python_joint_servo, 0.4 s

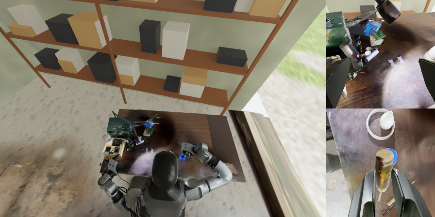R joints -65 -80 35 -31 34 58 67, 246 -137 206, 10 37 -92, 99 -16 4, 16. L joints 11 18 78 -41 -23 50 -83, 154 284 225, 90 -34 -26, -35 -94 3, 82. Camera -108 23 1121, 62 4 -78, 10 -99 3
right.servo_j([-1.133, -1.395, 0.604, -0.538, 0.592, 1.015, 1.167])
right.gripper.move(0.016)
left.servo_j([0.194, 0.317, 1.367, -0.710, -0.396, 0.868, -1.453])
left.gripper.move(0.082)

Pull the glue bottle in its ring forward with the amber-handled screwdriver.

right.servo_j([-1.380, -1.124, 1.108, -0.638, 0.301, 1.425, 1.121])
right.gripper.move(0.000)
